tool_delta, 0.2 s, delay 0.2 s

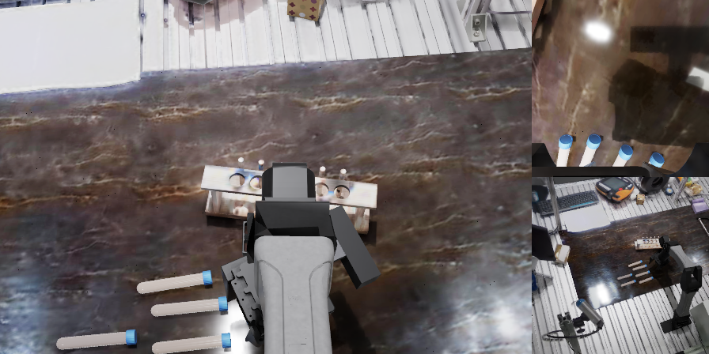R -28 743 232, -8 99 7, 43 10 -90, 51. Camera 805, 0 86 50, 100 0 0

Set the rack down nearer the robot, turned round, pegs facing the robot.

R522470488507501429501
